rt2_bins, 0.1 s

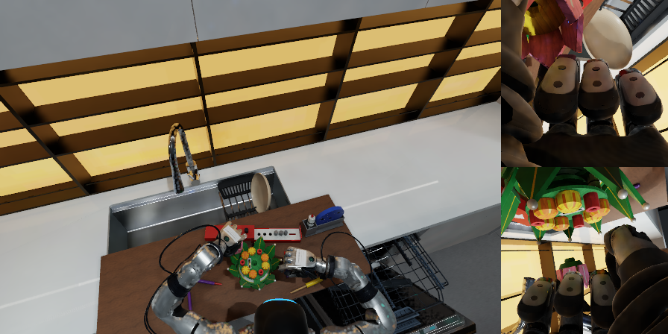R 200 -34 188, -27 62 -74, -28 -78 -55, 7, tips 15 -96 139, 11 -113 137, 12 -90 92, 28 -90 92, 44 -95 87. L 282 126 221, 14 13 -98, 75 -67 2, 46, tips -11 83 139, -11 144 136, 0 97 84, 14 99 85, 28 102 82. Camera -56 61 1038, 63 1 -78, 1 -100 -1

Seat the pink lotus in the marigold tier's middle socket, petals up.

0 128 128 128 128 128 128 232 128 128 128 128 128 128 128 128 128 128 128 128 128 128 128 125 119 124 128 127 118 132 128 128 128 128 128 128 128 128 128 128 128 128 128 128 128
